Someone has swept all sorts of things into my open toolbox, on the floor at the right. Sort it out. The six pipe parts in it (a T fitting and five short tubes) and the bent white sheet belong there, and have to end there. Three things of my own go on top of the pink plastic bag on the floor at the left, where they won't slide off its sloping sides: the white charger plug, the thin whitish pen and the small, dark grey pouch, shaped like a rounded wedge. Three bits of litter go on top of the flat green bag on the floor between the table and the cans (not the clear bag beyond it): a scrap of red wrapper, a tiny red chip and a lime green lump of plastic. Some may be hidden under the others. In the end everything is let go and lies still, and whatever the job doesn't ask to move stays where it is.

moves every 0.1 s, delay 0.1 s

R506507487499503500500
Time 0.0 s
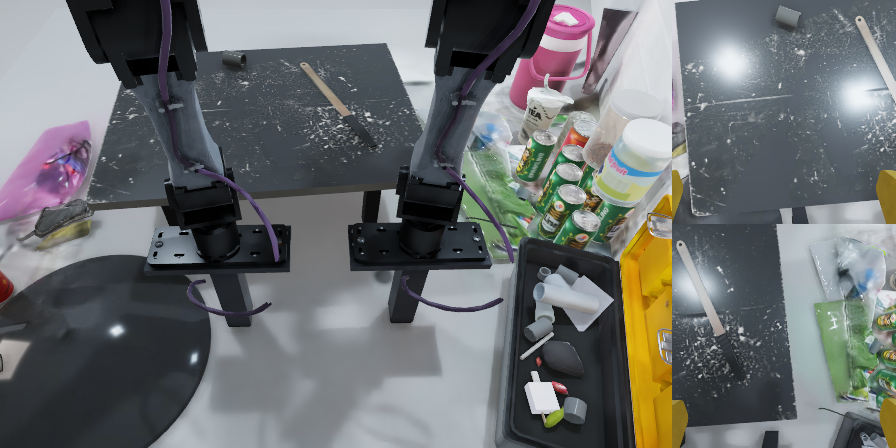C550 R541566425498590545600500504093 L444564421499588547600500502093

R512514474498506500500
R520523454496512500492
R524523441497516499492
R527525433498522499491
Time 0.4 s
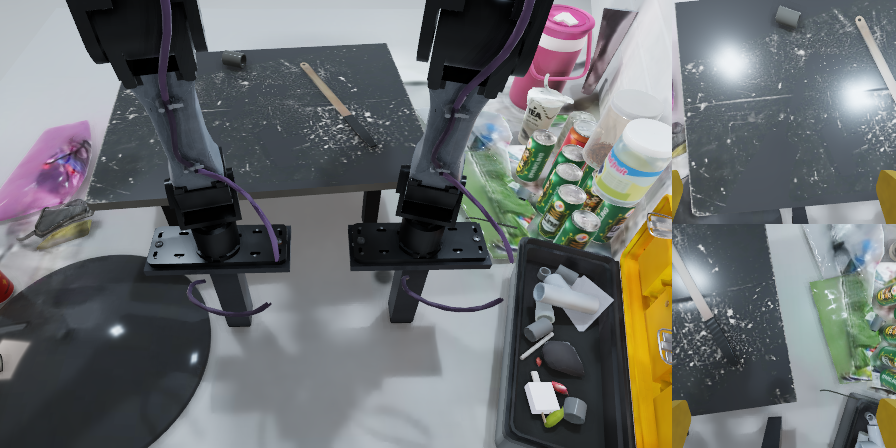C550 R545573416501592539600502494088 L444564421499588547600500502093

R528529431497526499495
R527531433495530500493
R525531436494531501500
R521530441495533502494
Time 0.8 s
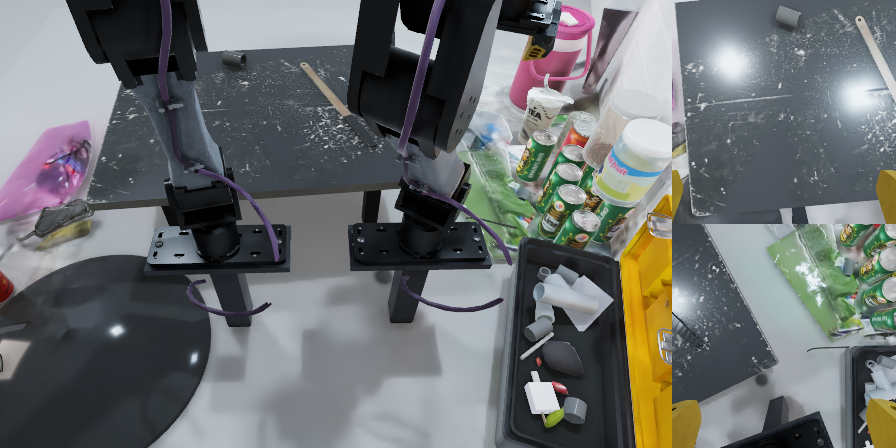C550 R555582394513593536592501462078 L444564421499588547600500502093

R518528445495533502500
R515526449496533502493
R516524452497533501495
R516524454497533500493
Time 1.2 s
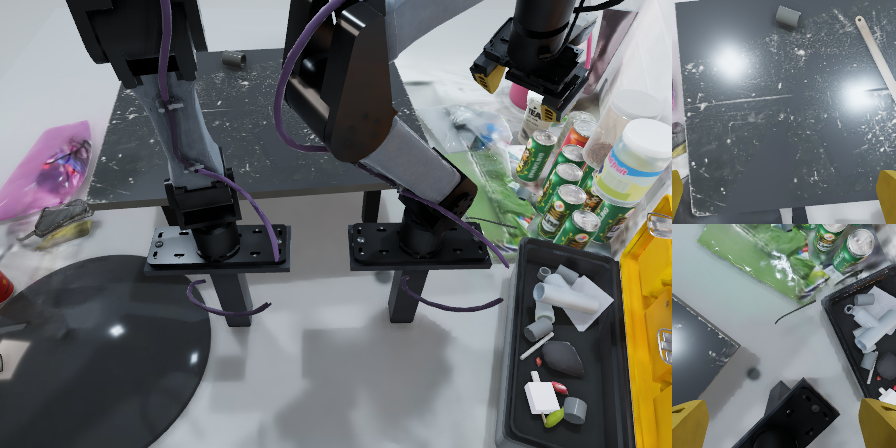C550 R563591376524594524568502427070 L444564421499588547600500502093

R518523456498533498500
R521523455499533496494
R523523452498534494500
R525525447497533491500
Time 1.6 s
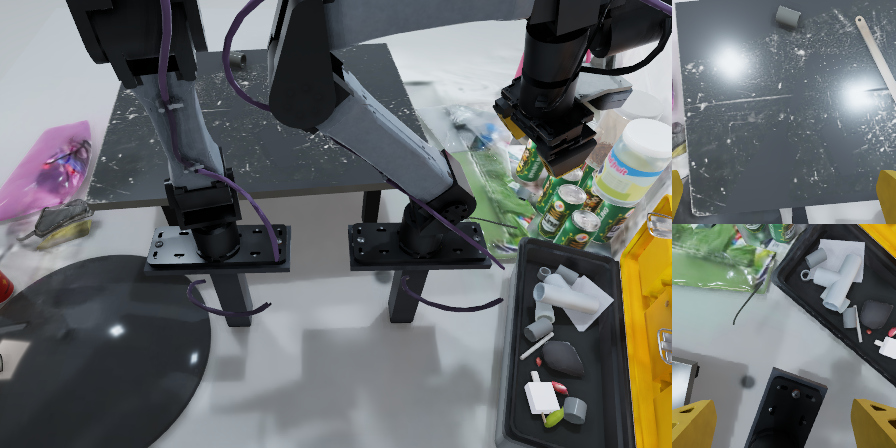C550 R567600361529595512532502405063 L444564421499588547600500502093

R527526444496532489500
R528531438494532487500
R529535434493530486500
R526537441492523489500
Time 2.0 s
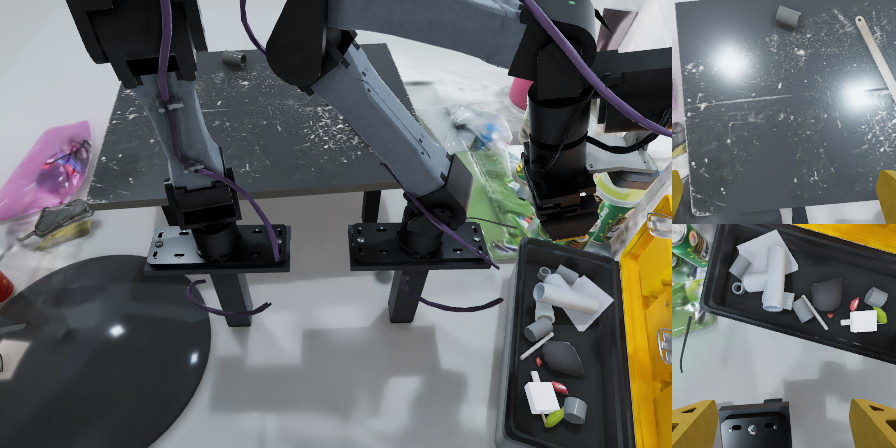C550 R572612343536593497491500400062 L444564421499588547600500502093

R525537448493518491500
R523531463493510492500
R521526471494507493500
R517520480495503495500
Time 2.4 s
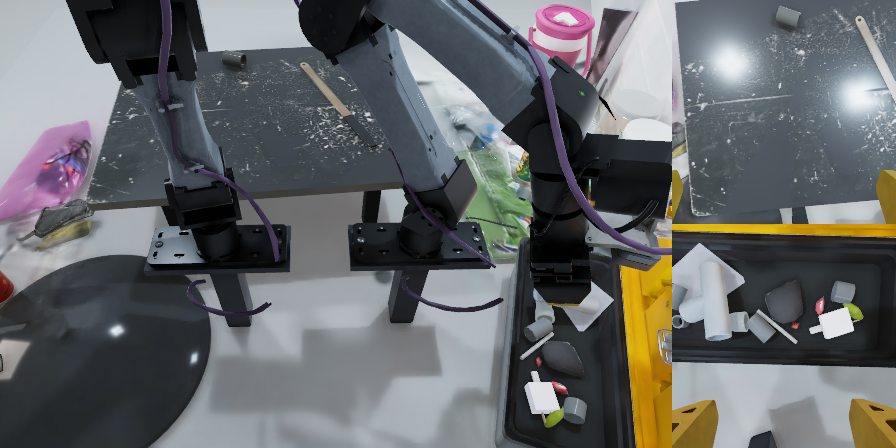C550 R575626331536593488472499404062 L444564421499588547600500502093

R515516486496502496500
R509513491497501498500
R504511495498501500500
R503505496
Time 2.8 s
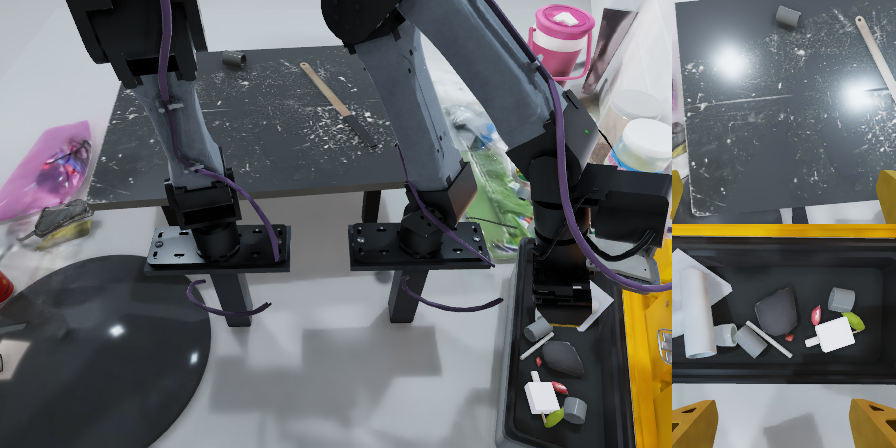C550 R578633328536592487470498405062 L444564421499588547600500502093

R502502496
R501500497
R500500498
hold
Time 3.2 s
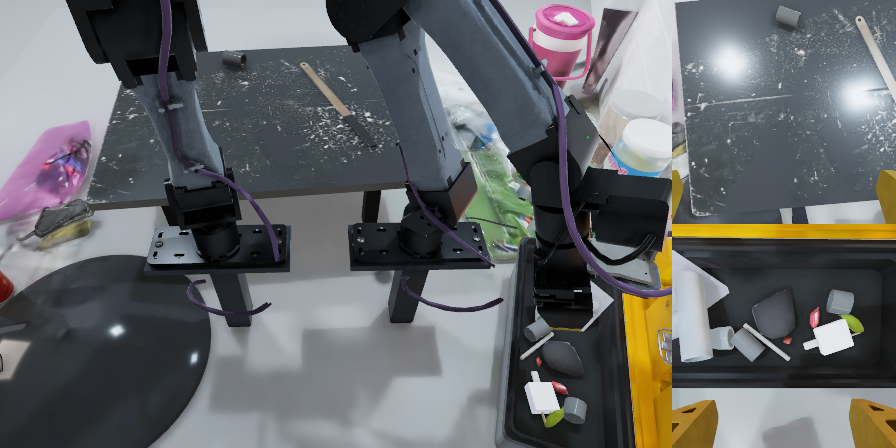C550 R579635328536592486470498405062 L444564421499588547600500502093

hold
hold
hold
hold
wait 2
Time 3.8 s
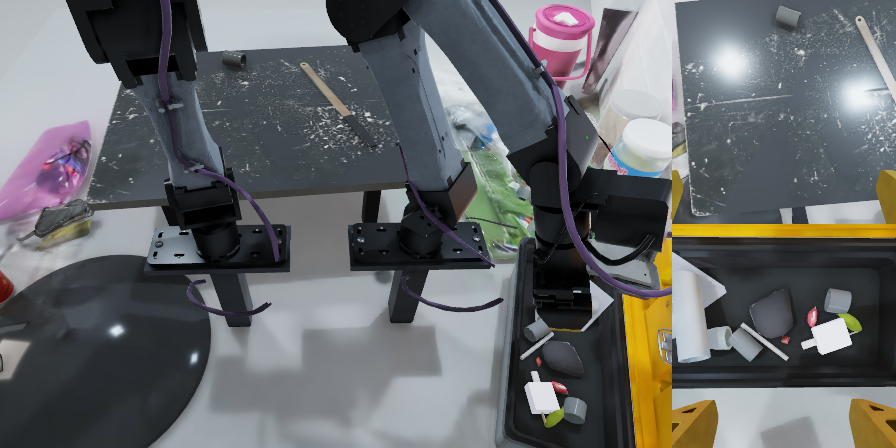C550 R578635327536592485469497405062 L444564421499588547600500502093

hold
hold
R511508499498506498500
R521516499496512496500
R526528503497516496500
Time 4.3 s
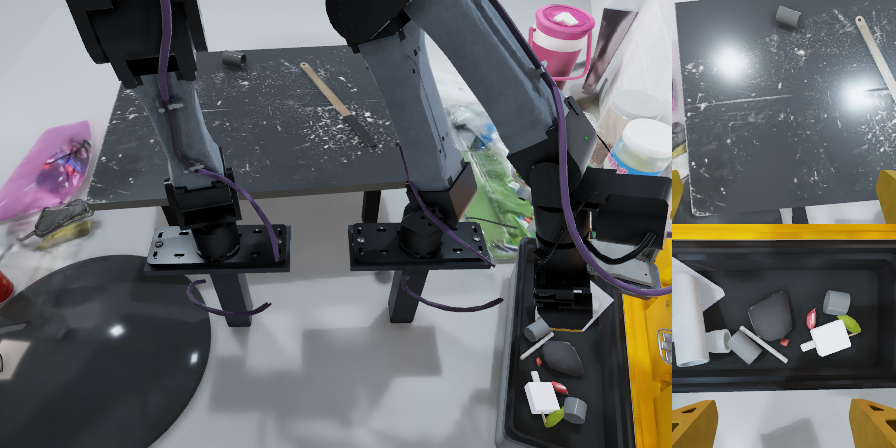C550 R580636328536592484467496406062 L444564421499588547600500502093

R527533502498519496500
R524529499498518494500
R523524496498517492500
R520518493497514489504
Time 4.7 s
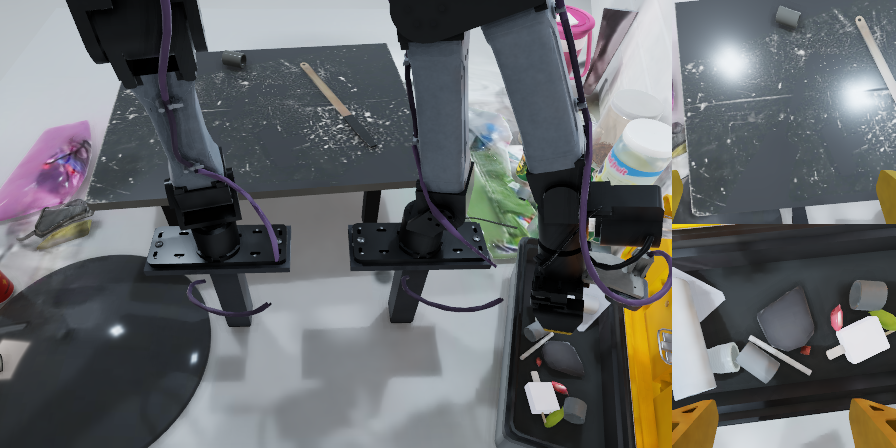C550 R584648332531593480457495410062 L444564421499588547600500502093

R517515493497511488500
R513513493497508489507
R510510493497506489505
R511512492497503492507
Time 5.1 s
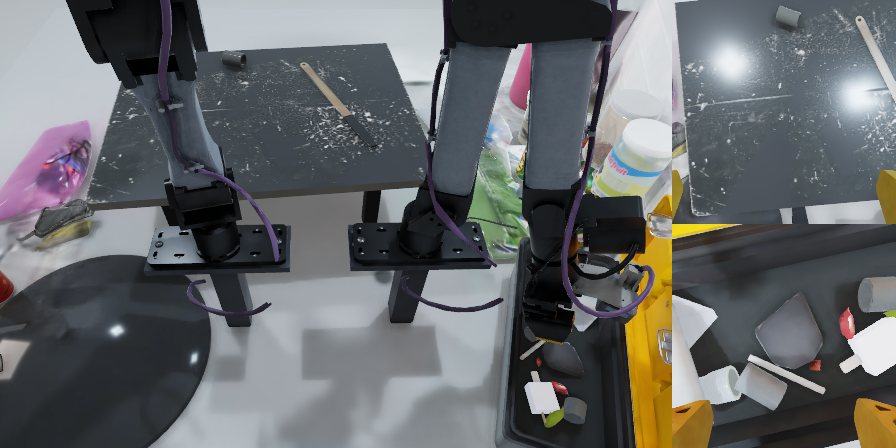C550 R586655332535591476448497414068 L444564421499588547600500502093

R512515491498502495500
R512515490498501497500
R512514491498501498500
R513509490498501497500
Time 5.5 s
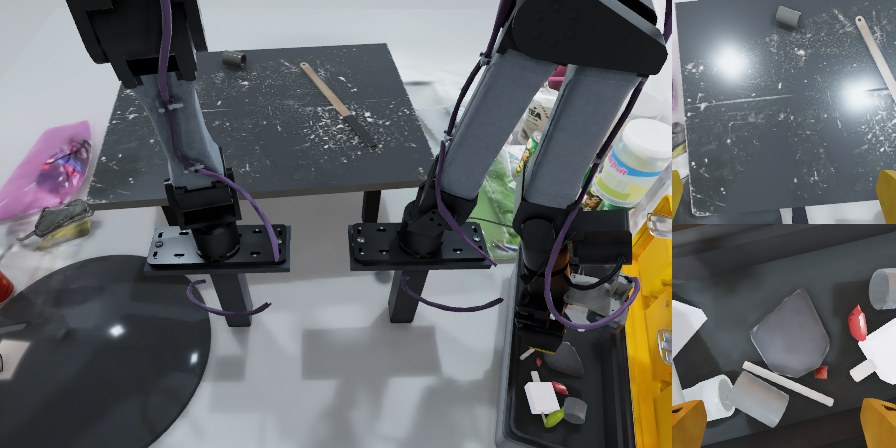C550 R586662332535590476447498415074 L444564421499588547600500502093

R513507490498501498500
R513505490
R512505491499500499500
R509503492
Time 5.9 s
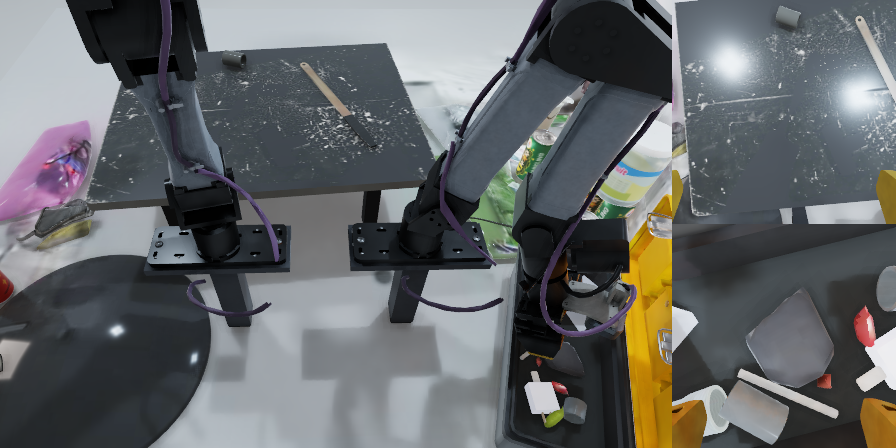C550 R587665331535590476447498415074 L444564421499588547600500502093

R508502493
R508500494
R507501495
R506501495
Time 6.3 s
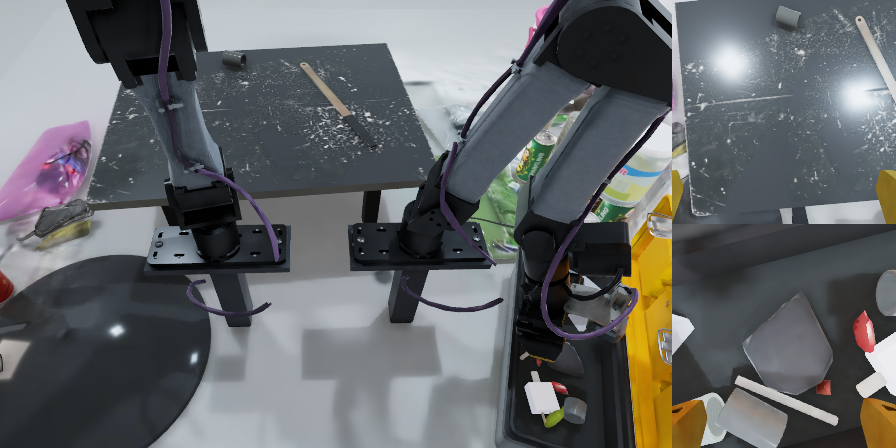C550 R588665330535590475446498416074 L444564421499588547600500502093

R506501495
R506501495
R506501495
R506501496
R506501496
R505501497
R504501497
R504501497
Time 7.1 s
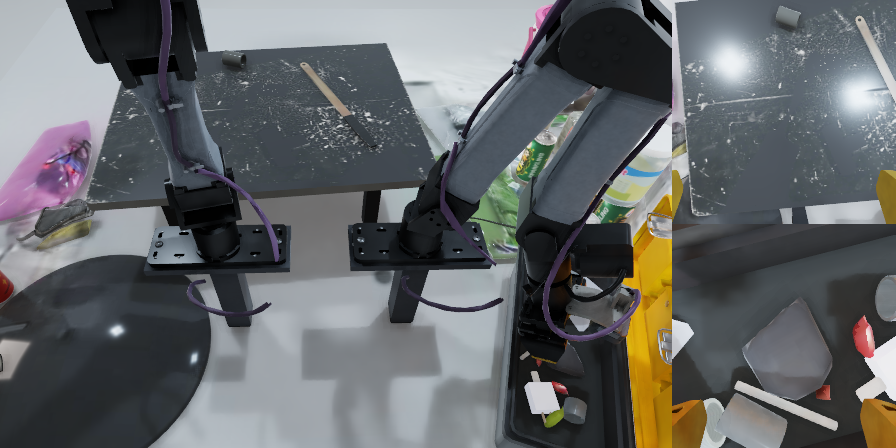C550 R588665330535590475446498416074 L444564421499588547600500502093

R504500497
R504500497
R504500498
R504500498
R504500498
R504500498
R503500498
R502501498
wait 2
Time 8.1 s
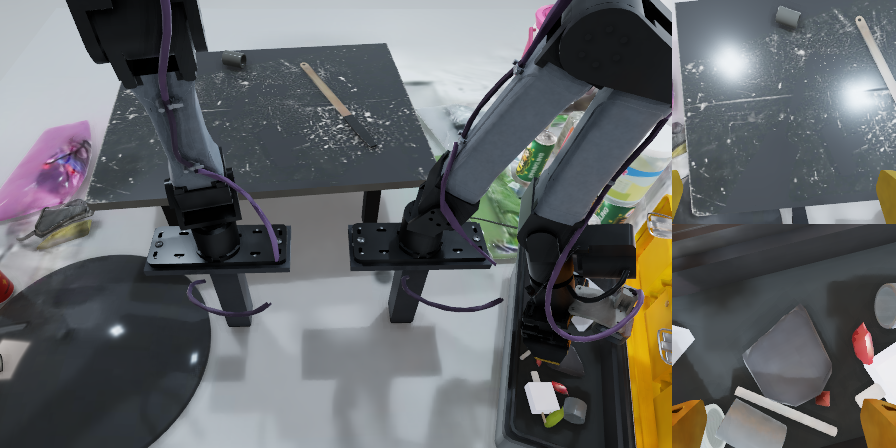C550 R589665329536590475446497416074 L444564421499588547600500502093

hold
hold
hold
hold
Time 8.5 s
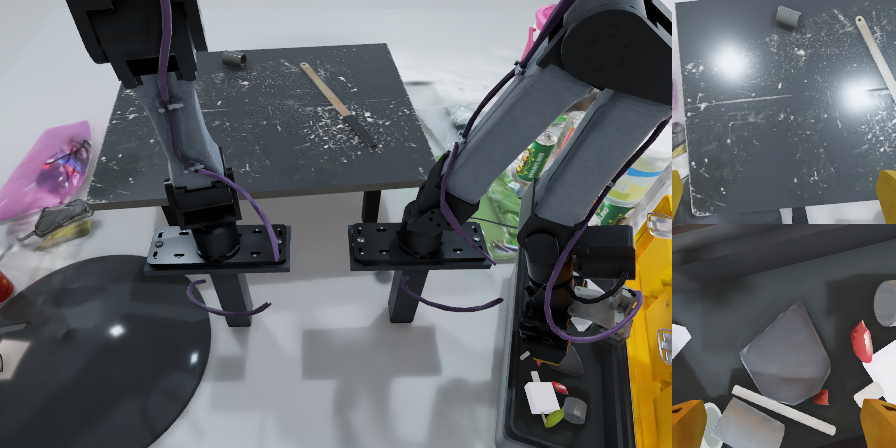C550 R589665329535590475447497416074 L444564421499588547600500502093

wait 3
R504502499500500498500
R506504498499500497500
R508509497
R509511496
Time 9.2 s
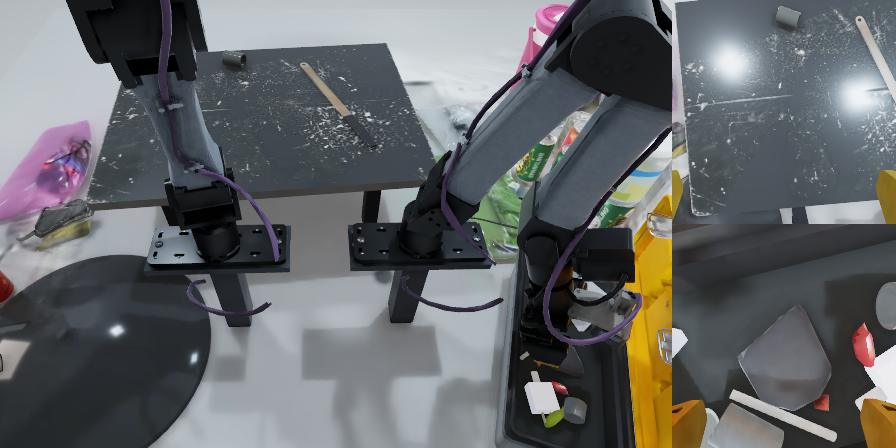C550 R589667329535590474447497416074 L444564421499588547600500502093

R509510496500500498500
R508508496
R507506497
R505506498
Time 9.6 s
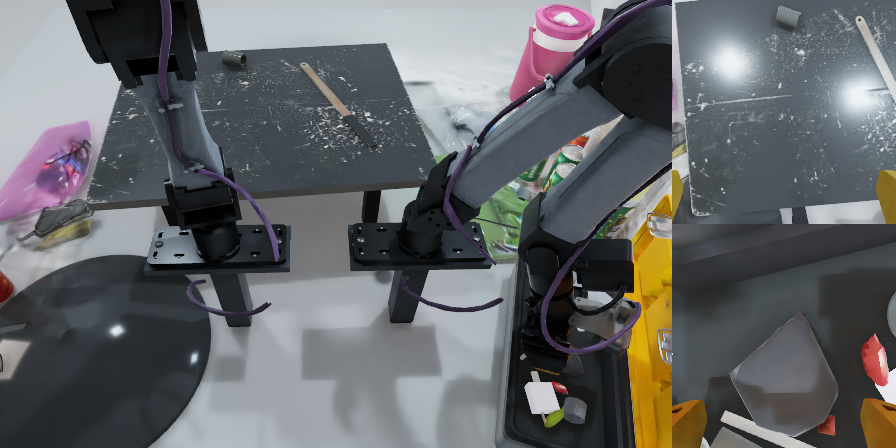C550 R591671327535590474446497416074 L444564421499588547600500502093

R504506498
R504506498
R504507499
R505508499
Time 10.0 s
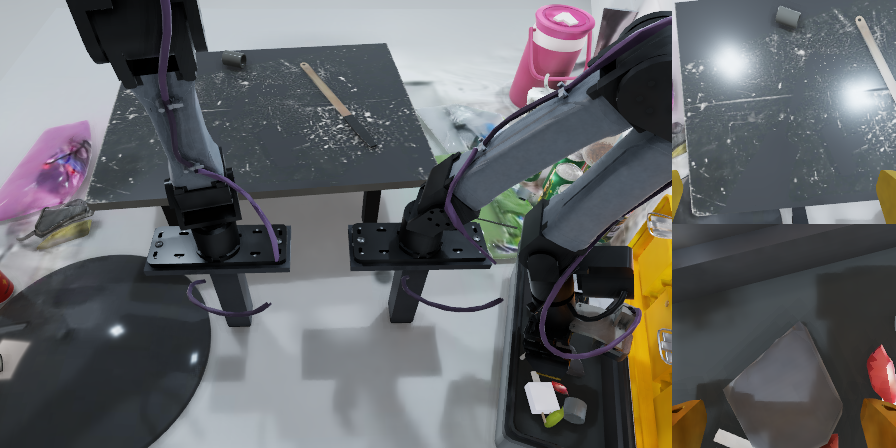C550 R592673326536590474446497416074 L444564421499588547600500502093

R503508499500499500500
R503508499500500501500
R501505500
R500503500
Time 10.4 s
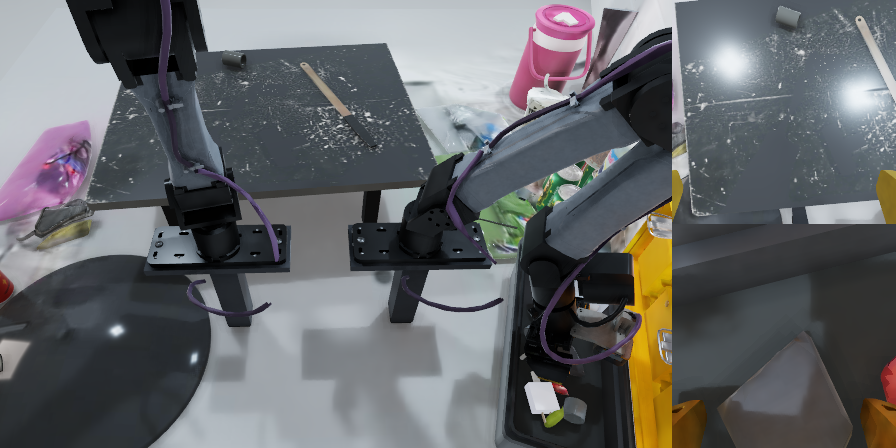C550 R594676326536590474446497416074 L444564421499588547600500502093

R498502502
R497502502
R497502502501500501495
R497502502501500501495
R497502502501500501492
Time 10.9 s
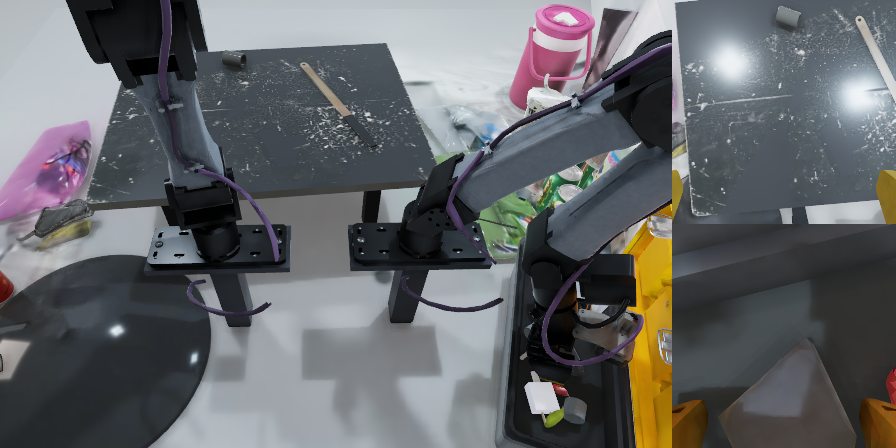C550 R594676326536589474446497416071 L444564421499588547600500502093

R497502502501500501492
R497502502501500501492
R497502502501500501492
R496502502501500501492
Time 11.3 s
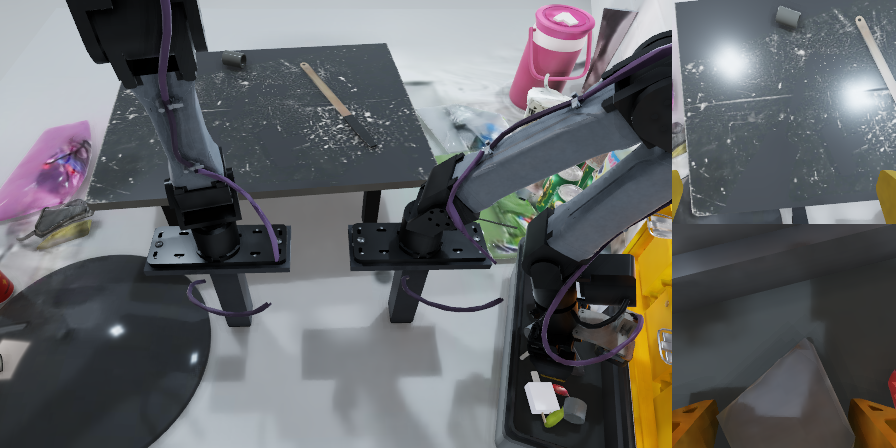C550 R594676326536589474446497416060 L444564421499588547600500502093

R496501501501500501492
R496501501500500501492
R496501501500500501492
R496501501500500501492
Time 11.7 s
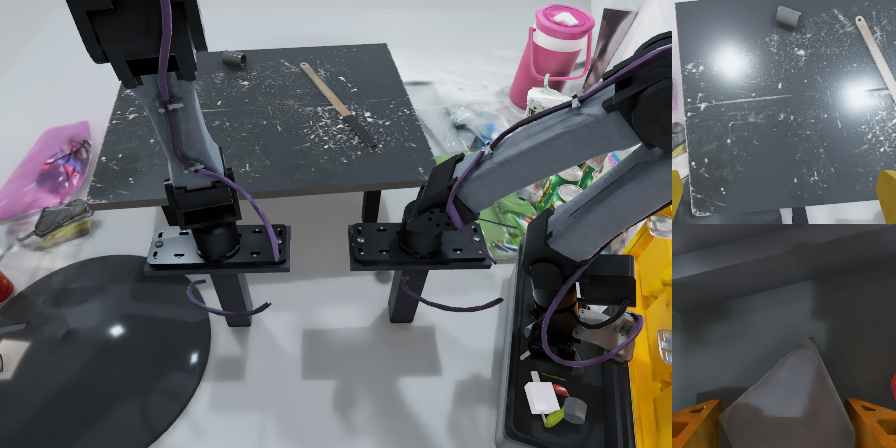C550 R594676326537590475447498416055 L444564421499588547600500502093

R496501501500500501495
R496501501500500501506
R496501501
R496501501
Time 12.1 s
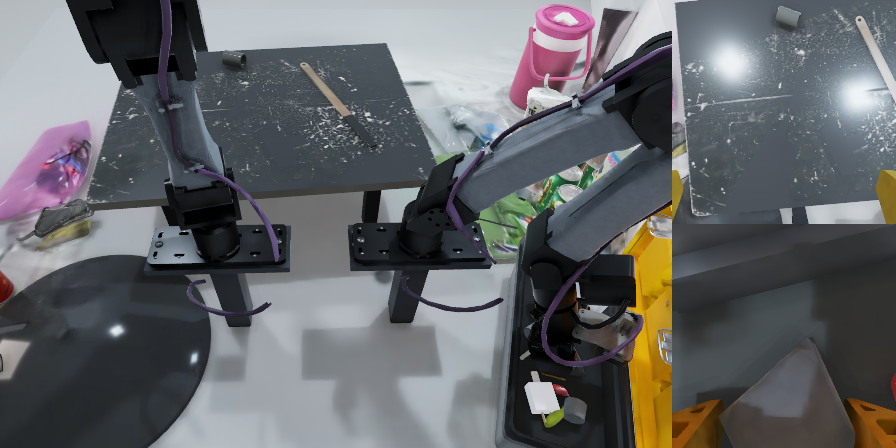C550 R594676326537589475447498416055 L444564421499588547600500502093

R496501501
R496501501
R496501501
R496501501
R497501501
hold
R494497502500500502500
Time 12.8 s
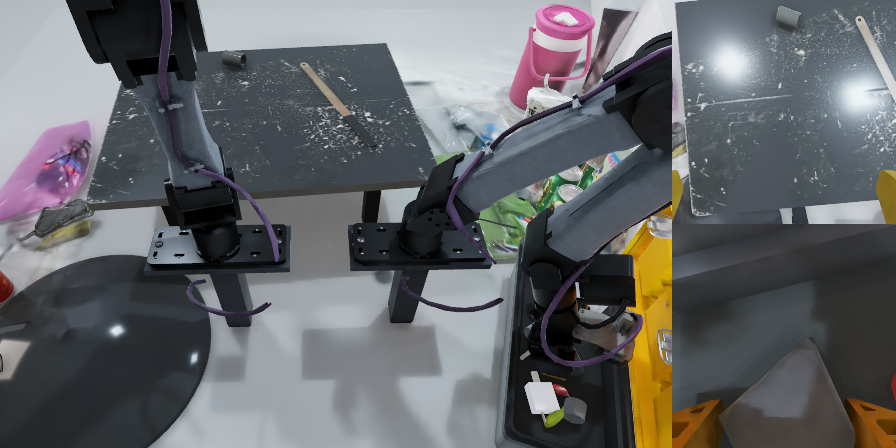C550 R594676326537589474447498416055 L444564421499588547600500502093

R488494505501501504500
R481484509502501505500
R475475512502501506500
R477466512501501505500
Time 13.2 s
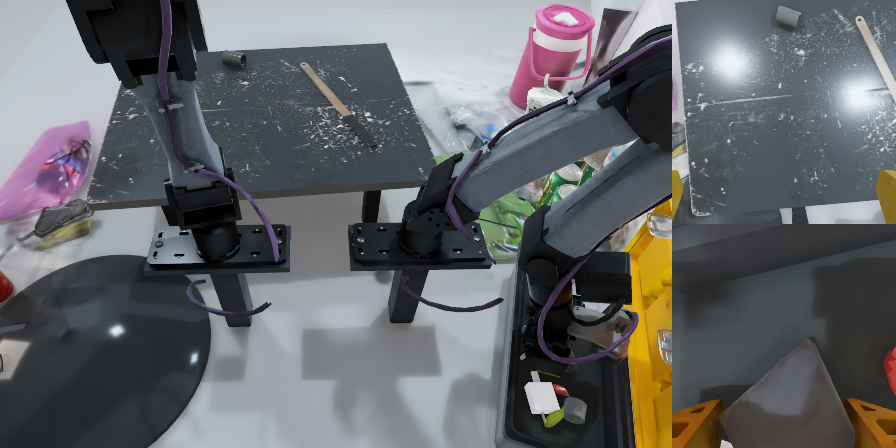C550 R591674327534591475447497415055 L444564421499588547600500502093

R481464512501501504500
R485469512501501504500
R484475512502501506500
R482482513503500509500
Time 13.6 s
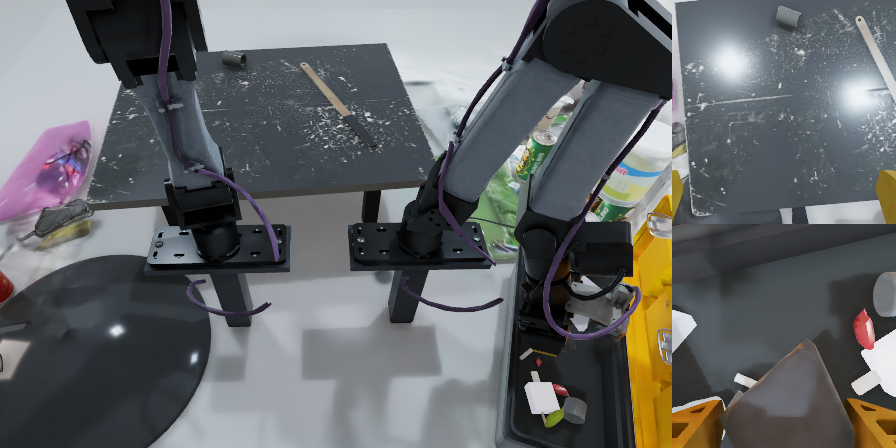C550 R587663331535591477448498415055 L444564421499588547600500502093

R481484513503500510500
R483482514503499510500
R486479515502498508500
R488476517502496507500
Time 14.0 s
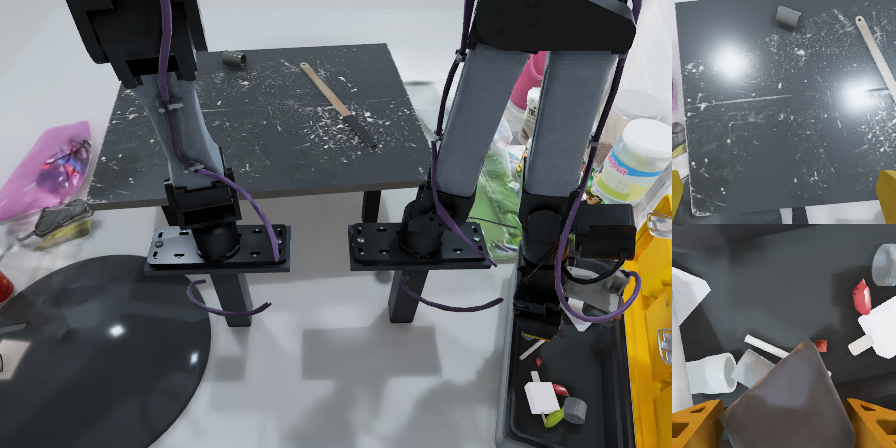C550 R582658335529594480451497413055 L444564421499588547600500502093

R489474518502495506500
R487474521501492507500
R485473525501490508500
R481472531500484508500
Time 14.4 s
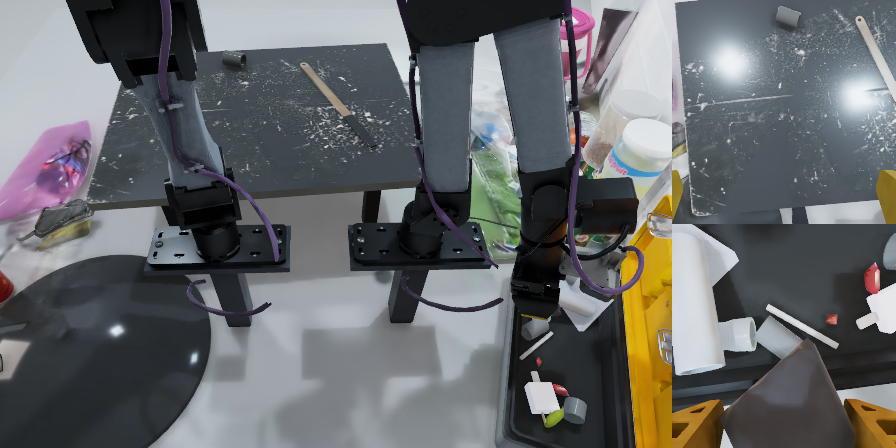C550 R579652341526595484459496409055 L444564421499588547600500502093

R479470534500481509500
R476469539499474508500
R475468542497470508500
R474470543497466506500
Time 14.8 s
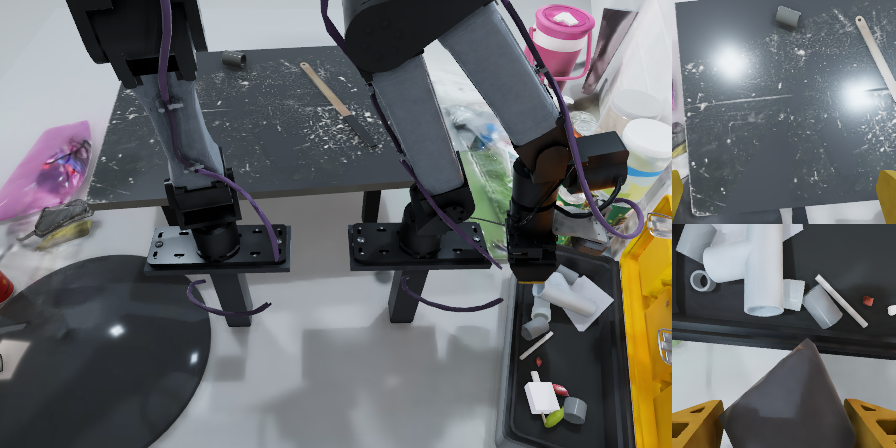C550 R575645353525597491484495401055 L444564421499588547600500502093

R474471541496465505500
R473473536496466503500
R474474535495465502500
R472475533496465500500
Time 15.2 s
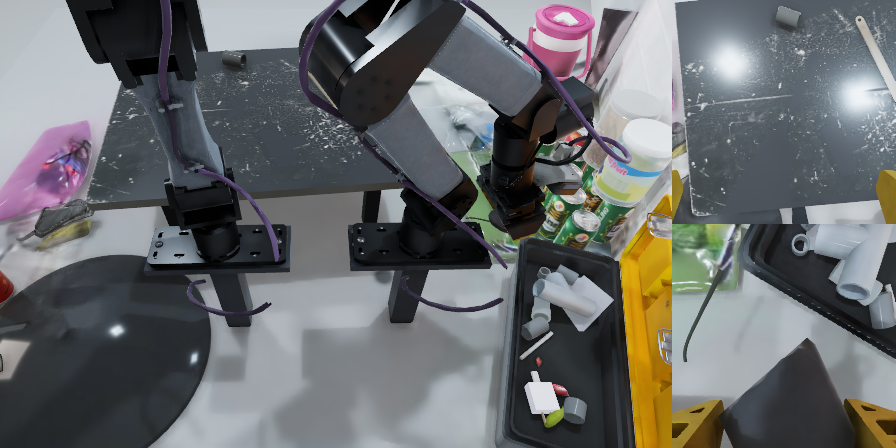C550 R568638368523597500526494404055 L444564421499588547600500502093

R472475531496465499500
R471476528497465497500
R470476527497465497500
R467476525499465496500
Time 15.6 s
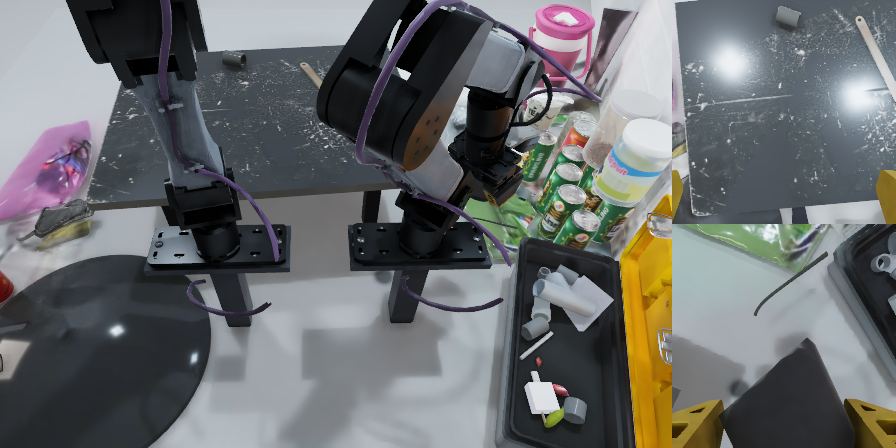C550 R559634381520598508564493423055 L444564421499588547600500502093

R465476524501466495500
R461476522503466495500
R459477522505467495500
R454476523507468496500
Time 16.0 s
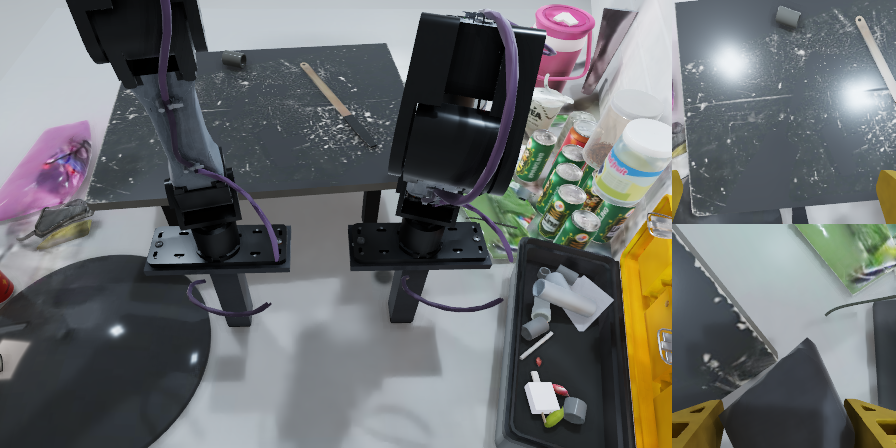C550 R545630390516597517591492459055 L444564421499588547600500502093

R451476524510469497500
R442475526512470499500
R436475528512471501500
R427474533514475503500
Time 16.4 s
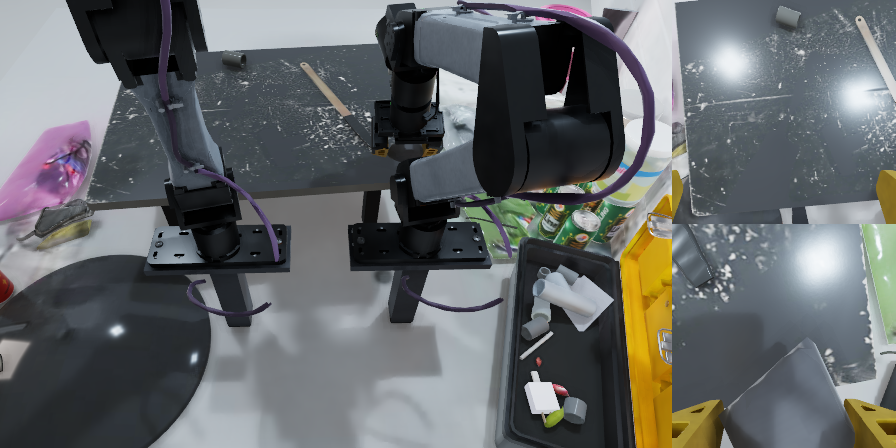C550 R527627395507596526600492500055 L444564421499588547600500502093

R421474536515478506500
R417475536516483509500
R414476536516487511500
R414480535516492512500
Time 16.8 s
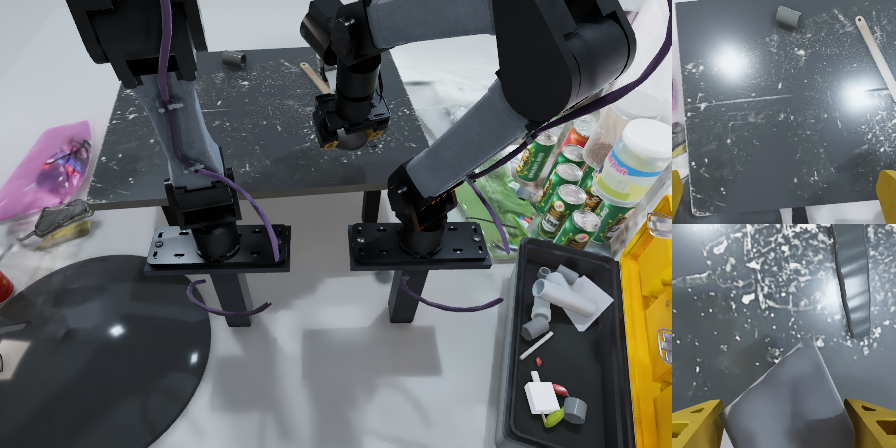C550 R503626401496595530595494531055 L444564421499588547600500502093

R413485533515494513500
R424494529513497513500
R433501526512499512500
R456508521510502510500
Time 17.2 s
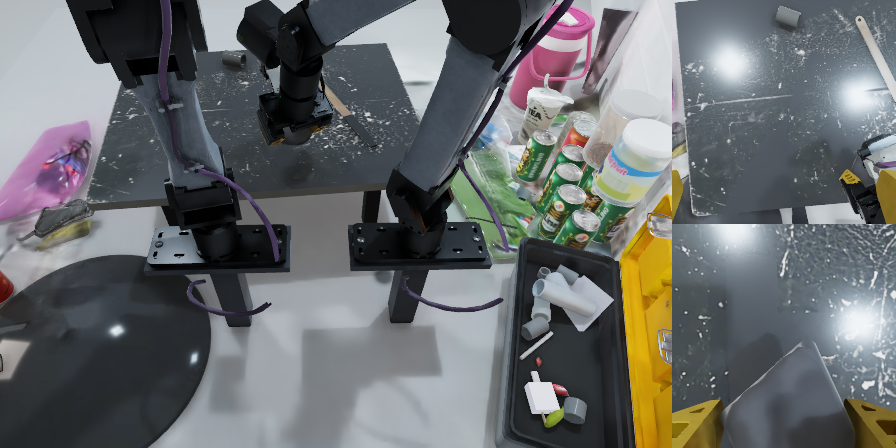C550 R480630407487593534590497543055 L444564421499588547600500502093

R473512516509503508500
R486508513508503506500
R494509508506503503500
R498506505504503501500
